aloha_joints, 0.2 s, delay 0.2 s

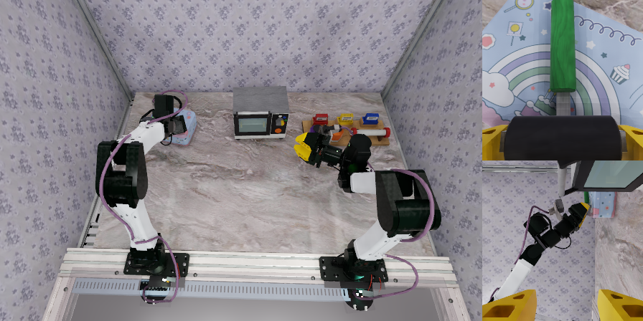R joints 3 93 32 60 -64 88, 346 -140 185, 40 92 -2, 1 -2 -100, 40. L joints -1 107 73 -17 -12 -15, 486 325 95, 62 19 -76, 30 -96 0, 66. Camera -167 13 906, 53 4 -85, 3 -100 -2
[-0.026, 1.868, 1.281, -0.290, -0.201, -0.258, 0.71, 0.053, 1.629, 0.560, 1.040, -1.109, 1.528, 0.43]

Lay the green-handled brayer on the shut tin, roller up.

[-0.030, 1.821, 1.252, -0.291, -0.196, -0.257, 0.88, 0.053, 1.629, 0.560, 1.040, -1.109, 1.528, 0.44]
